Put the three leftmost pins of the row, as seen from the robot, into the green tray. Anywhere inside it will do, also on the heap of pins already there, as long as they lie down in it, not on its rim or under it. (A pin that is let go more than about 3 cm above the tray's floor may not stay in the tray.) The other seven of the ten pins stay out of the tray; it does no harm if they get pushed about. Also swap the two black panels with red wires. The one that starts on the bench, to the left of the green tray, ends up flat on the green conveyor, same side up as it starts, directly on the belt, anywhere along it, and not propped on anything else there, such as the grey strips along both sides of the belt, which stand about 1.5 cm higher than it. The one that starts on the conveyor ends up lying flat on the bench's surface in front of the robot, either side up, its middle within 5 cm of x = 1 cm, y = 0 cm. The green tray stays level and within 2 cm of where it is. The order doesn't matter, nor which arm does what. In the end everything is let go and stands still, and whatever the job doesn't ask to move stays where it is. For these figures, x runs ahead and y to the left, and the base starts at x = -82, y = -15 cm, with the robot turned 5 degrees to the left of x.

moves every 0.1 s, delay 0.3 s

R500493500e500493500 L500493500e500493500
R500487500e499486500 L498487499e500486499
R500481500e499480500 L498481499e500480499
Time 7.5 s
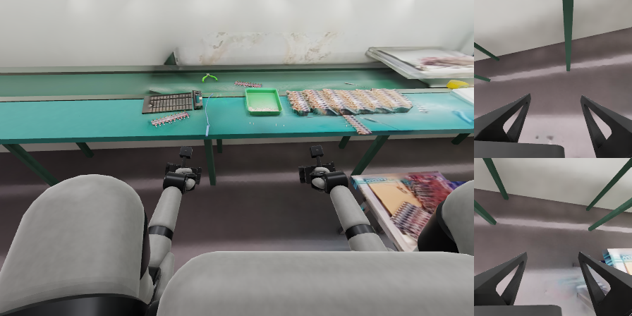C546 R582660387512565575598480502089e573606270 L446660387488565575598521498089e454607270

R500479500e499479500 L498479499e500478499
R500478500e500478500 L498479499e500478499
R500478500e500478500 L498479499e499478499
R500478500e500478500 L499478499e499478500
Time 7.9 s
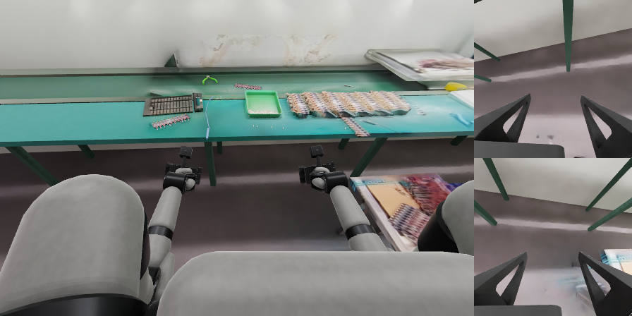C546 R582660387512565575598480502089e573606270 L446660387488565575598521498089e454607270

R500478500e499478500 L499478499e500478500
R500478500e499478500 L499479500e500478500
R499479500e499478500 L499478500e500478500
R500479499e500478500 L499478500e500478500
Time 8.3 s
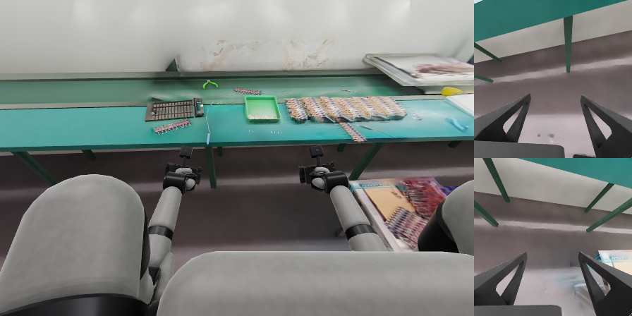C546 R582660387512565575598480502089e573606270 L446660387488565575598521498089e454607270

R500478500e500478500 L499478499e500478500
R500479500e499478500 L499478499e500478500
R500479500e499478500 L499479499e500478500
R500478500e500478500 L499478500e500478500
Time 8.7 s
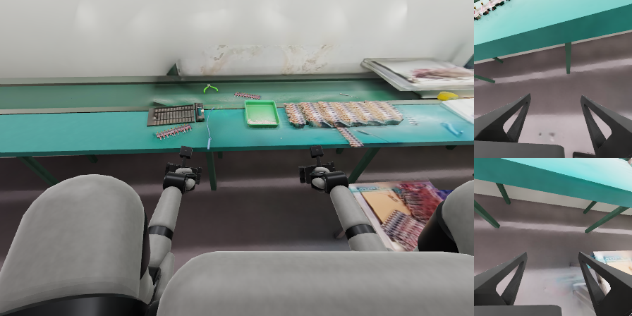C546 R582660387512565575598480502089e573606270 L446660387488565575598521498089e454607270

R500478500e500478500 L499478500e500478500
R500478500e499479500 L498478500e500478500
R500478500e499479500 L498479500e500478500
R499479500e499478500 L499479500e500478500
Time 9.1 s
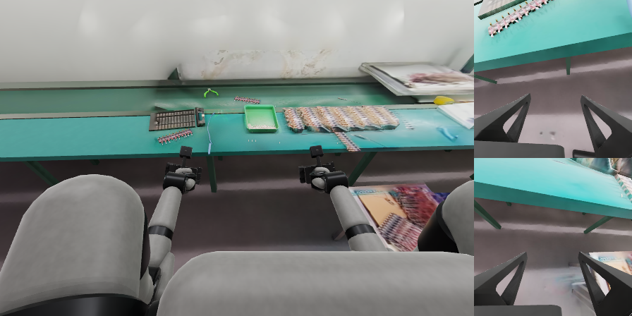C546 R582660387512565575598480502089e573606270 L446660387488565575598521498089e454607270

R499479500e500478500 L499479499e500478499
R500478500e500478500 L499479499e500478499
R500478500e500478500 L499478499e500478500
R500478500e499478500 L498478499e499478500
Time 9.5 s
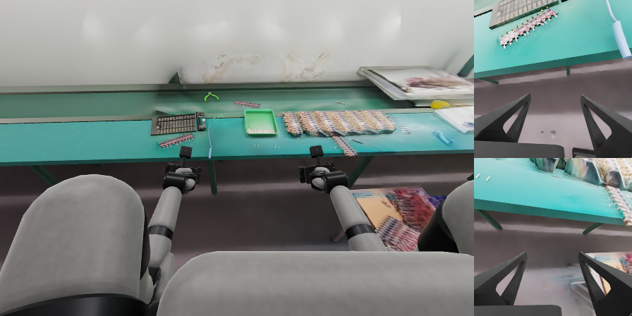C546 R582660387512565575598480502089e573606270 L446660387488565575598521498089e454607270

R500478500e499478500 L498478499e500478500
R500479500e499478500 L498478500e500478500
R500479499e500478500 L499478500e500478500
R500478500e500478500 L499479500e500478500
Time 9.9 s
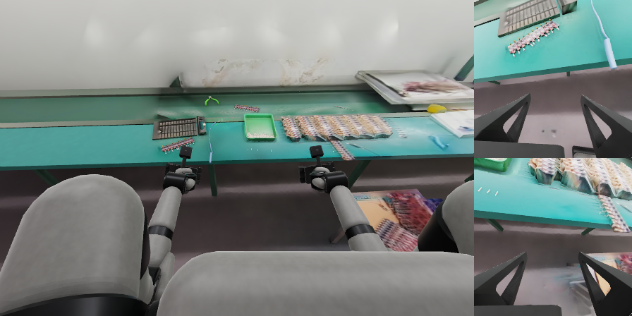C546 R582660387512565575598480502089e573606270 L446660387488565575598521498089e454607270

R500479500e499478500 L499478500e500478500
R500479500e499478500 L499478500e500478500
R500478500e499478500 L499478499e500478500
R500478500e500478500 L498478499e499478499
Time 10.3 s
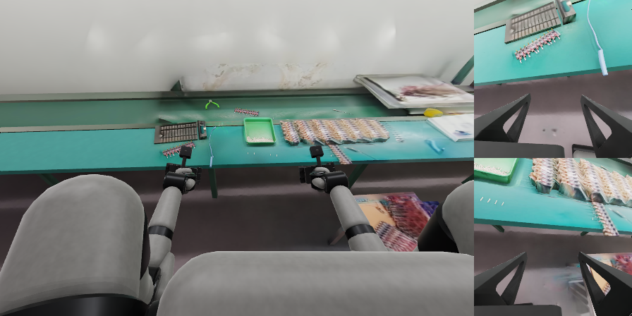C546 R582660387512565575598480502089e573606270 L446660387488565575598521498089e454607270

R499478500e500478500 L498478500e500478500
R500481500e499481500 L498481500e500481500
R500488500e499488500 L499489500e500488500
R500495500e500495500 L499495499e500494500
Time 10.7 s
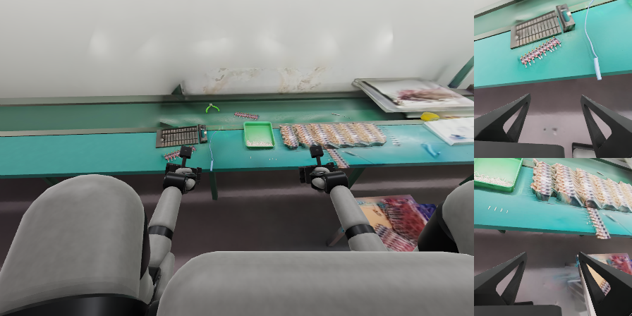C546 R582660387512565575598480502089e573606270 L446660387488565575598521498089e454607270

Re500498500 L499499499e500498499
Re499499500 Le500499500
Re499500500 Le499499500
hold
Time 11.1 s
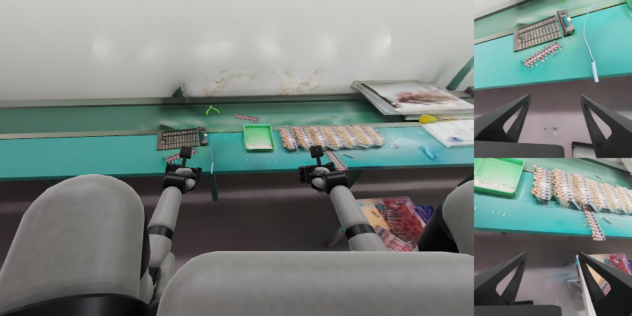C546 R582660387512565575598480502089e573606270 L446660387488565575598521498089e454607270

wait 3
R498500494499501500460 L502501494498503500479
R496500488497501501460 L504501489497506500479
R491503473493502503460 L510501479494513500489
R487505462491503504464 L515506468491519500500
R485507454490504505479 L516508461490522500500
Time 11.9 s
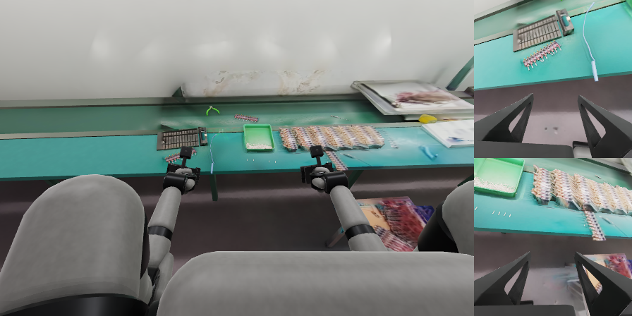C546 R582659387511565575598480502075e573606270 L446661387488566575598521497079e453607270

R486509452488504505493e484511470 L514508459489522501500
R485508452488504505500e480511472 L515507459489523501500
R484506453489504506500 L516506460489523500500
R483505454490504506500 L515505460489523501500
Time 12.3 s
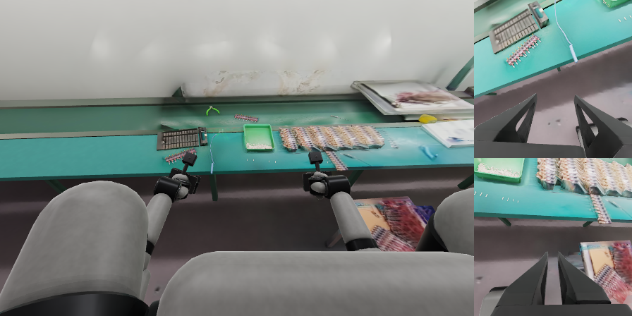C546 R576660373511574566599486500016e570610260 L452661375508573568593519468066e441604261

R485506453489504505500 L516505460489523501500
R483506453489504505500 L517504461490523500500
R483505453489504506500e476503476 L516503462490523500500
R484505457490504506500e476502479 L514502466491521500500
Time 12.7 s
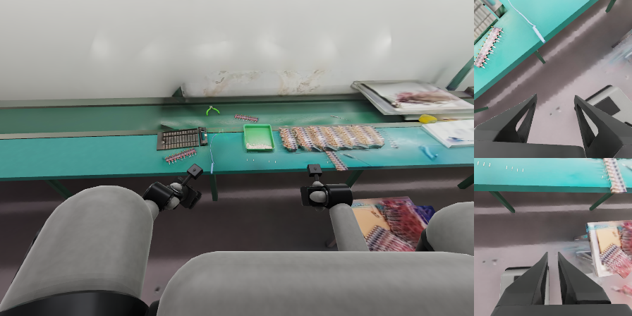C546 R570662357508583555600492498016e565613251 L458664361524582552580514442066e429597256

R486505462491504505500 L512501471493519501500
R489503474494502503500 L506497485497513501500
R493501483496501502500 L505496491498509500500
R497500492 L502496497499505500500
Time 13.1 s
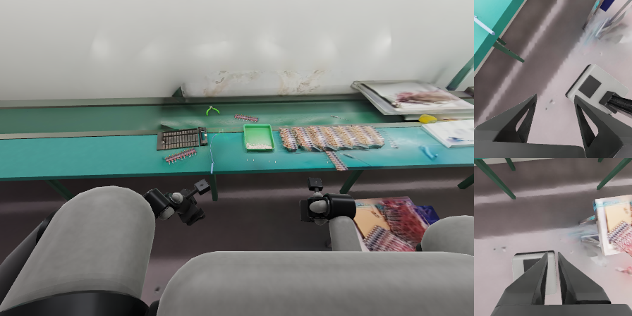C546 R565664339506590542600497492016e557615242 L465667344538588529558501419066e420589255

R499499496 L502496500
R500499498 L501496502
R500499498 L501497501
R499499498 L501497501
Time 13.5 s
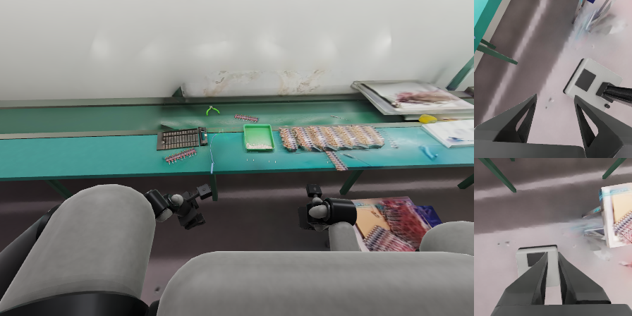C546 R562665332503593537600500491016e554615239 L467668339541589520547498412066e418585256

R499499498 L501497501
L501497501
L501497501
L501497501
L501498501
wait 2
B504502500
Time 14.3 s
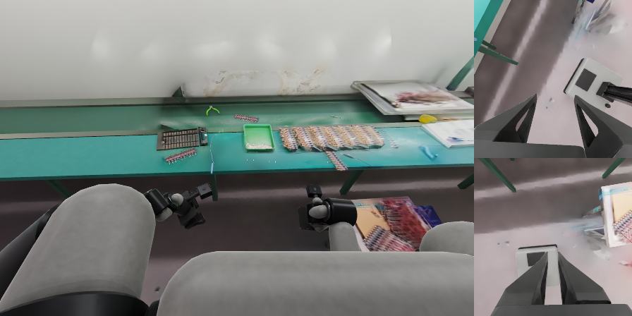C546 R562665332503593537600500491016e554615238 L467667340541589520547499412066e418585256

B509505500
B513507500
B516509500
B517509500
B517510500
B517510500
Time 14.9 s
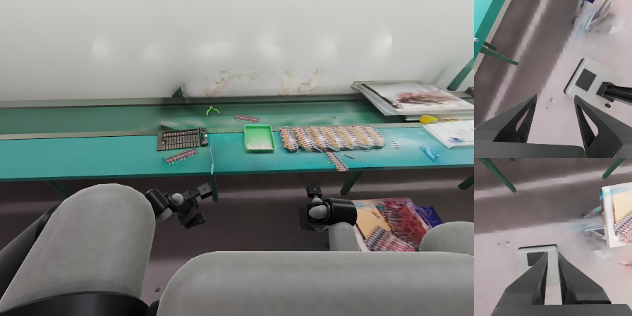C546 R562665331503593536600500491016e554615238 L467667340541589520546499411066e418585256

B517510500
B517510500
B517509500
B517509500
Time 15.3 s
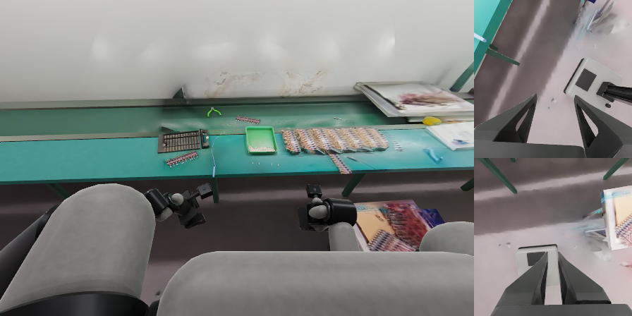C546 R562665331503593536600500491016e554615238 L467667340541589520546499411066e418585256

B517510500
B517510500
B517510500
B517510500
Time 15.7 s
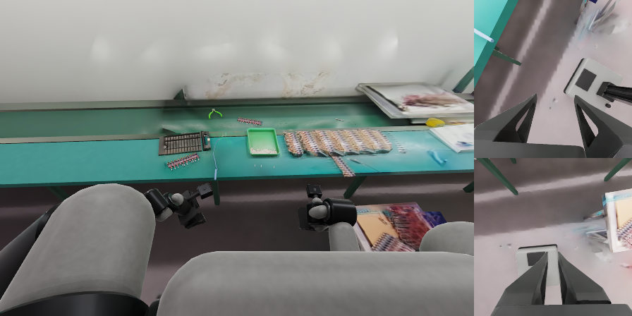C546 R562665331503593536600500491016e554615238 L467667340541589520546499411066e418585256

B517510500
B517510500
B517510500
B517509500
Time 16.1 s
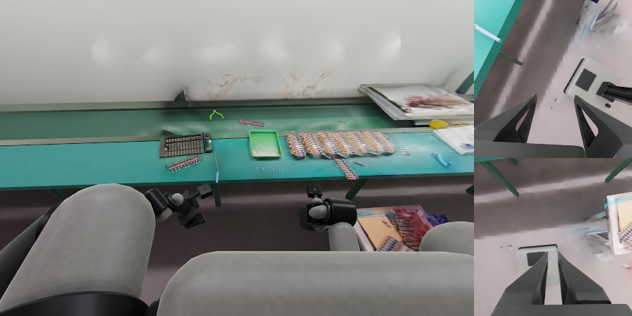C546 R562665331503593536600500491016e554615238 L467667340541589520546499411066e418585256

B517509500
B517509500
B517510500
B517510500
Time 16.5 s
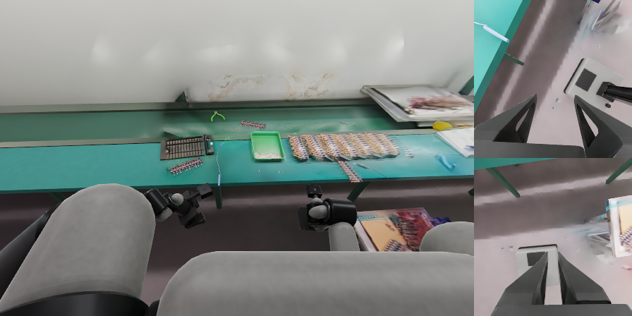C546 R562665331503593536600500491016e554615238 L467667340541589520546499411067e418585256

B517510500
B517510500
B517510500
B517510500
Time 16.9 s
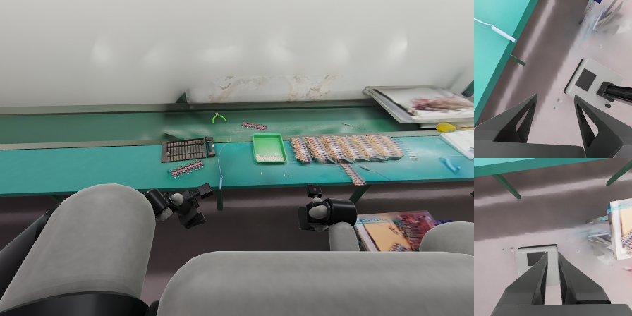C546 R562665331503593536600500491016e554615238 L467667340541589520546499411067e418585256

B517510500
B517510500
B517509500
B517509500
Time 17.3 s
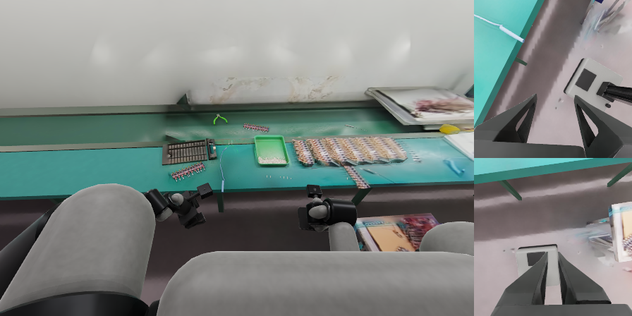C546 R562665331503593536600500491016e554615238 L467667340541589520546499411067e418585256

B517509500
B517510500
B517510500
B517510500
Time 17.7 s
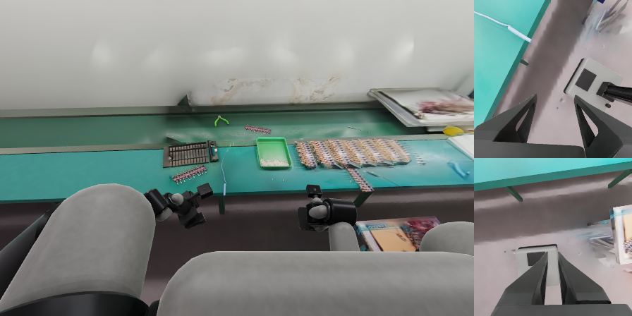C546 R562665331503593536600500491016e554615238 L467667340541589520546499411067e418585256

B517510500
B517510500
B517510500
B517510500
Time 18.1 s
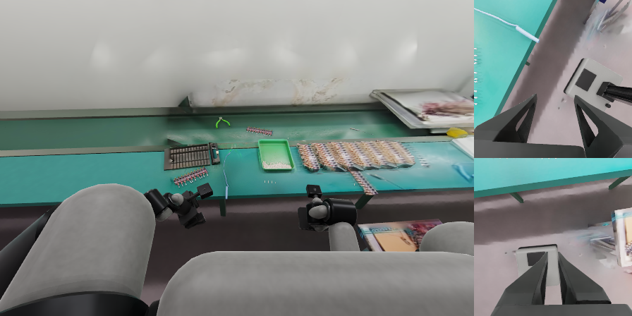C546 R562665331503593536600500491016e554615238 L467667340541589520546499411067e418585256

B517510500
B517510500
B517509500
B517509500
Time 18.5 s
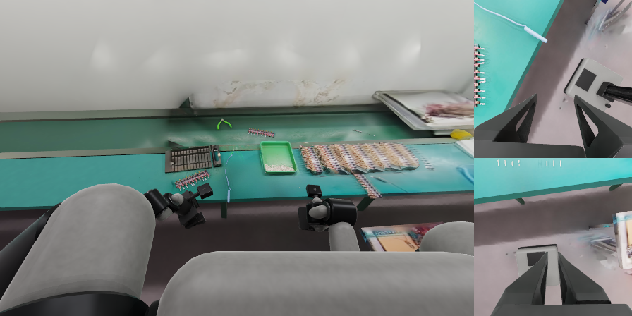C546 R562665331503593536600500491016e554615238 L467667340541589520546499411067e418585256

B517509500
B517510500
B517510500
B517510500
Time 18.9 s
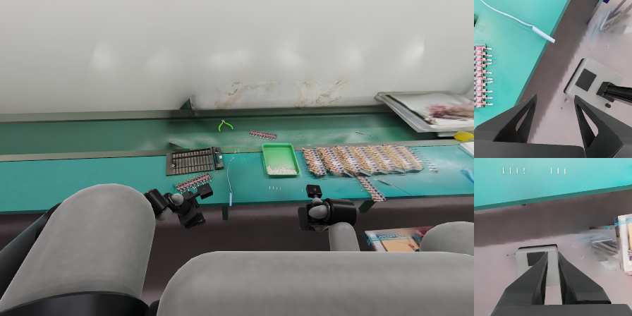C546 R562665331503593536600500491016e554615238 L467667340541589520546499411067e418585256

B517510500
B517510500
B517510500
B517510500
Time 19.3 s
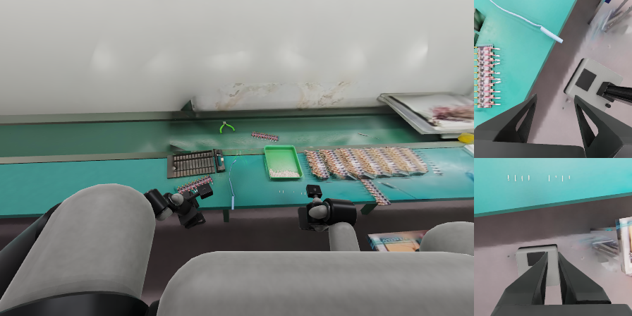C546 R562665331503593536600500491016e554615238 L467667340541589520546499411067e418585256

B518510500
B518509500
B518509500
B517509500
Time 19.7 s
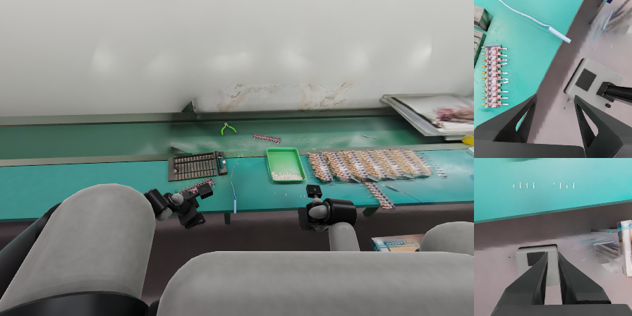C546 R562665331503593536600500491016e554615238 L467667340541589520546499411067e418585256

B517510500
B517510500
B517510500
B517510500
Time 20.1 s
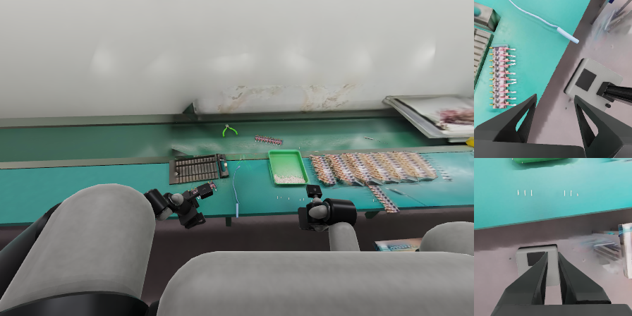C546 R562665331503593536600500491016e554615238 L467667340541589520546499411067e418585256

B517510500
B517510500
B517510500
B517510500
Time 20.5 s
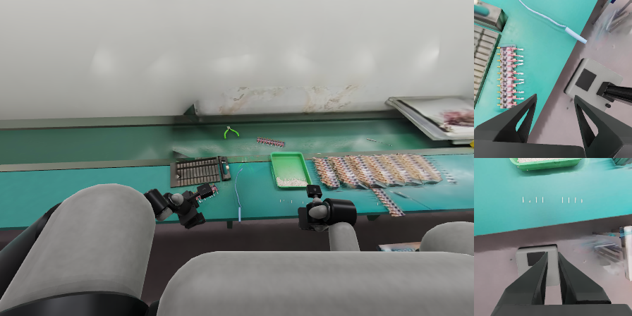C546 R562665331503593536600500491016e554615238 L467667340541589520546499411067e418585256

B517510500
B517509500
B517509500
B517509500
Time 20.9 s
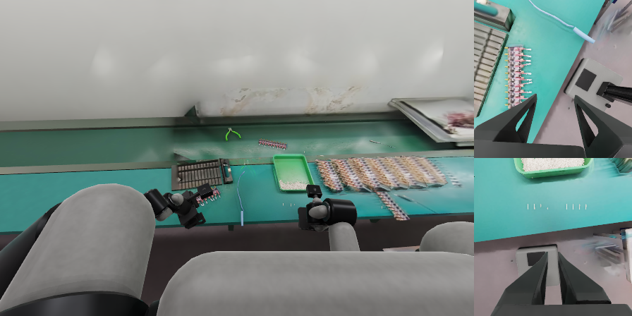C546 R562665331503593536600500491016e554615238 L467667340541589520546499411067e418585256

B517510500
B517510500
B517510500
B517510500
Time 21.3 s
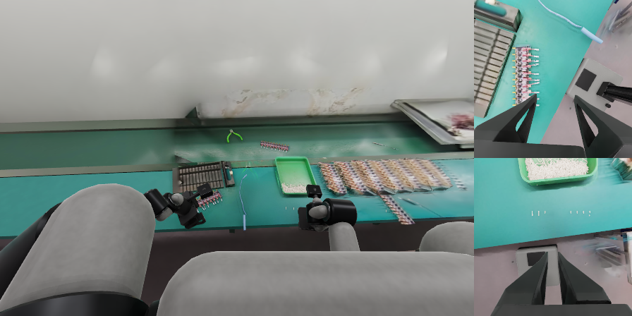C546 R562665331503593536600500491016e554615238 L467667340541589520546499411067e418585256

B517510500
B517510500
B517510500
B517510500
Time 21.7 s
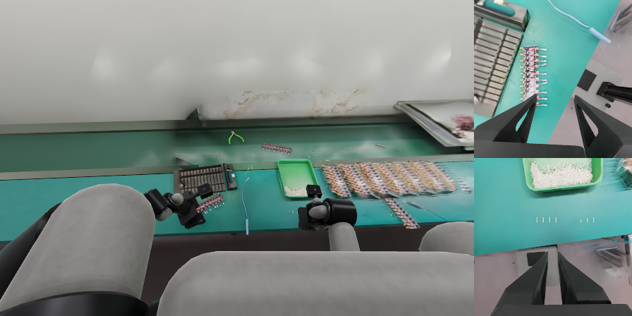C546 R562665331503593536600500491016e554615238 L467667340541589520546499411067e418585256

B517509500
B517509500
B517509500
B517510500
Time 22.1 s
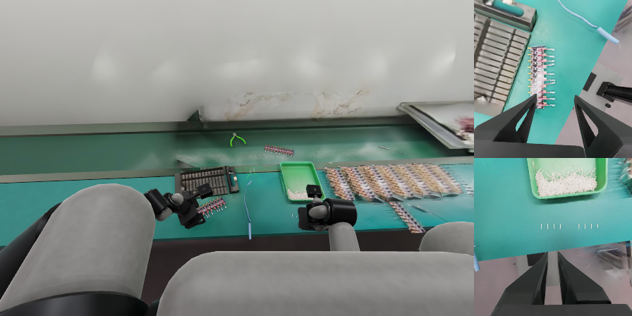C546 R562665331503593536600500491016e554615238 L467667340541589520546499411067e418585256

B517510500
B517510500
B517510500
B517510500
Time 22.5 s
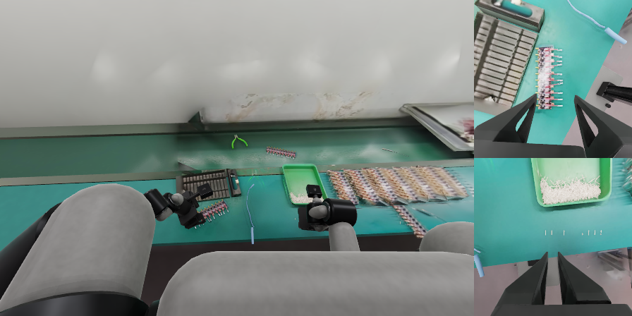C546 R562665331503593536600500491017e554615238 L467667340541589520546499411067e418585256

B513507500
B508505500
B504503500
hold
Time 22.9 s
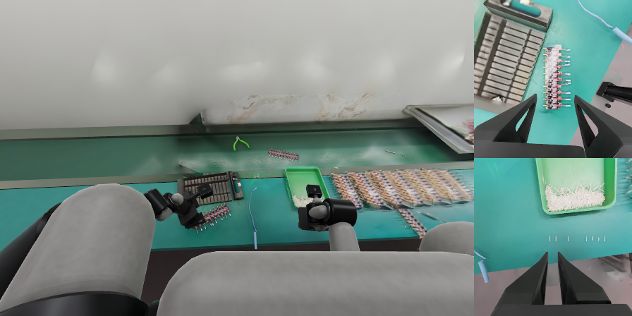C546 R562665331503593536600500491017e554615238 L467667340541589520546499411067e418585256

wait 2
R500506503498500500500
R499512505495500500500
R498521508492500500500
R499524509491500500500
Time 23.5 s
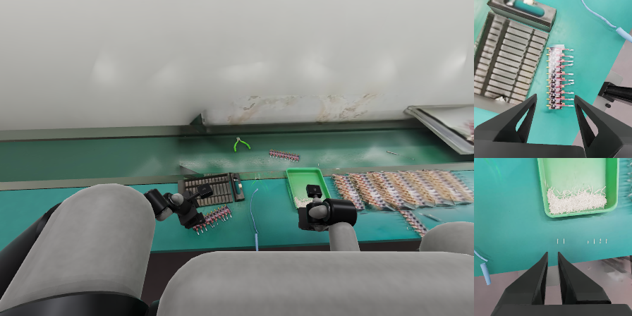C546 R562666332503593536600500491017e554615239 L467667340541589520546499411067e418585256

R500521508495500500500
R501516506
R502511504
R502509501
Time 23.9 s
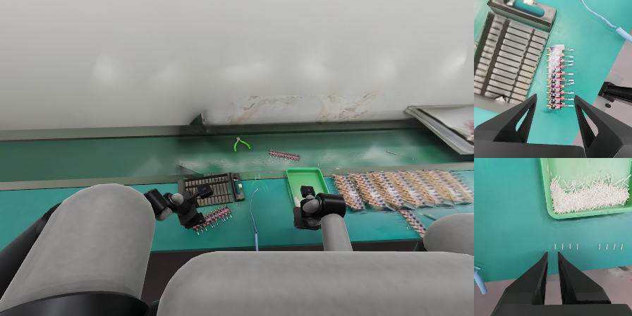C546 R560674334501596527600501491017e554615246 L467667340541589520546499411067e418585256

R502503503e494499503
R502501502e494499502
hold
hold
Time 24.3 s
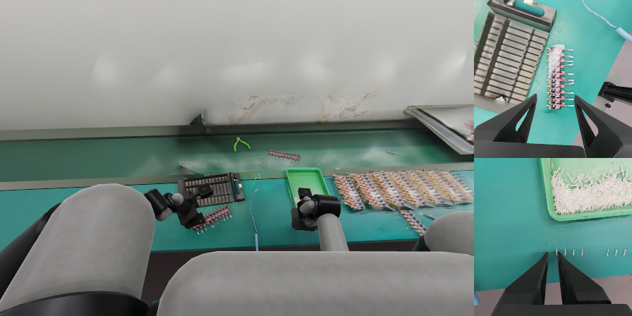C546 R560678335502596527600500491017e553615248 L467667340541589520546499411067e418585256

hold
R501502500
R501504500
R501505500
R502505501
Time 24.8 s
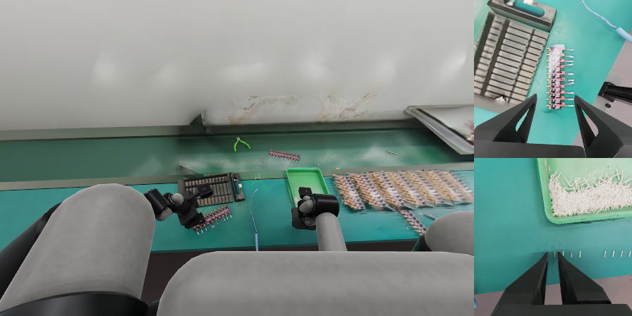C546 R561678336503596527600500491017e552615248 L467667340541589520546499411067e418585256

R502504501
R502503501
R502502501
R502503501
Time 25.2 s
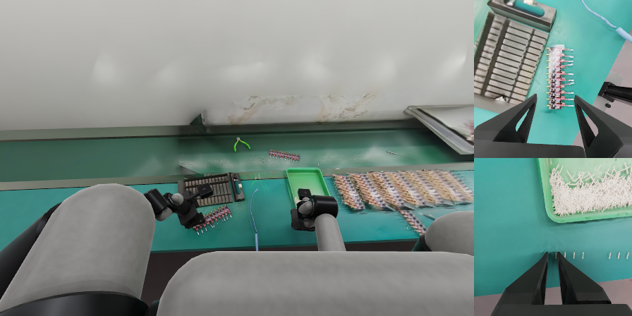C546 R561680335502596526600500491017e552615248 L467667340541589520546499411067e418585256

R502503501
R502503501
R502503501
R502503501
R502503501
R502503501
R502503501
R502503501
R502503500500500500488
R502503500500500500488
R503503500500501499495
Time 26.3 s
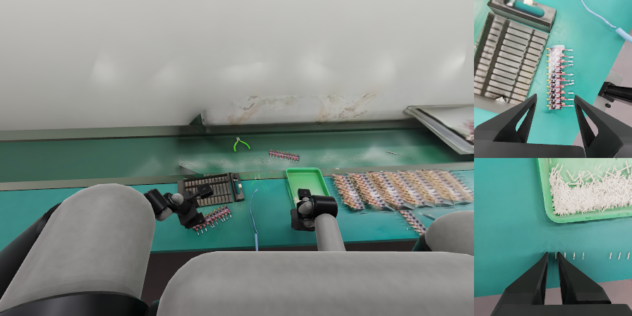C546 R560680336502596526600500491017e552615248 L467667340541589520546499411067e418585256

R503502499499501499505
R503502499
R502503498
R502503497
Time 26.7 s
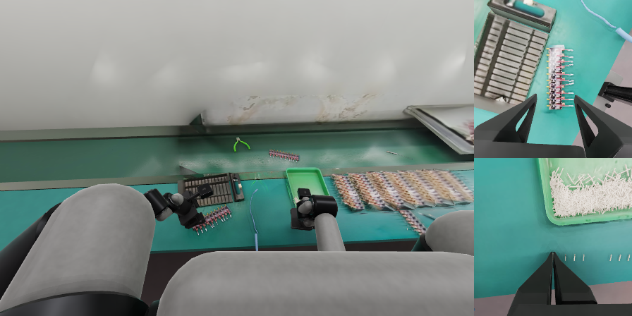C546 R560680336502596527600501491001e552615249 L467667340541589520546499411067e418585256

R502503497
R502503498
R502503498
R502503497
R502503497
R502503497
R502503498
R501497499499500500496
R500492500
R502480506500500499500
R504469514502500499508
R510468532503500500500
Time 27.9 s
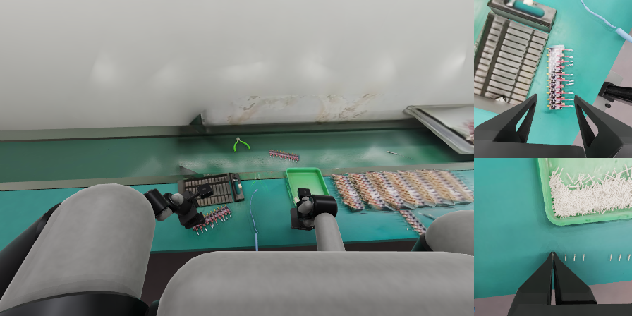C546 R560680336502596527600501491001e552615249 L467667340541589520546499411067e418585256

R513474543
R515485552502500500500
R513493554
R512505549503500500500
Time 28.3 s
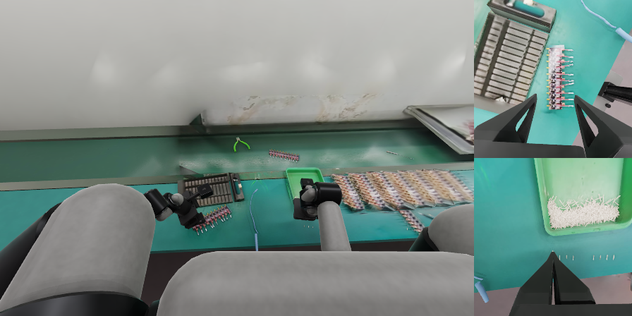C546 R563671344503596528600500491000e554614256 L467667340541589520546499411067e418585256

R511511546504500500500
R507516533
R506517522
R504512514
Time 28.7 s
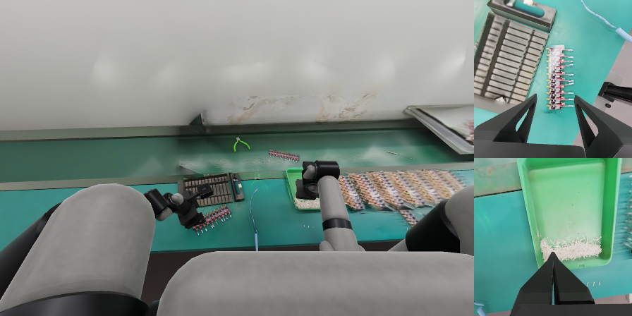C546 R569670363503595530600500491000e557608273 L467667340541589520546499411067e418585256

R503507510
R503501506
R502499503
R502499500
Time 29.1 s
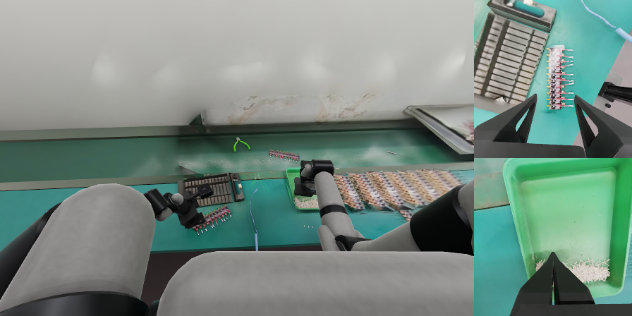C546 R570678370503595530600500490000e558604282 L467667340541589520546499411067e418585256

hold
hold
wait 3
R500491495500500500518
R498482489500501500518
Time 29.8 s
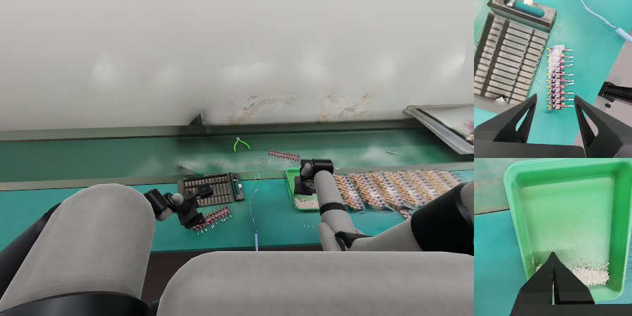C546 R571678371503595531600500491000e558603283 L467667340541589520546499411067e418585256

R493476474499502500512
R488478460497502500500
R486491449497503501500
R486501446497503501500
